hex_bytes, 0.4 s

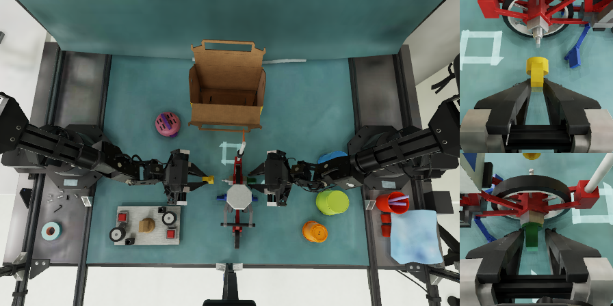R 70 734 78, -74 67 2, 4 1 100, 22. L -82 735 80, 77 64 -1, -2 1 -100, 11. Camera 784, 0 98 21, 100 0 0

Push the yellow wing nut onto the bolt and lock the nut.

80080280D80B8677FFA3A82280885481182D7DEFFF
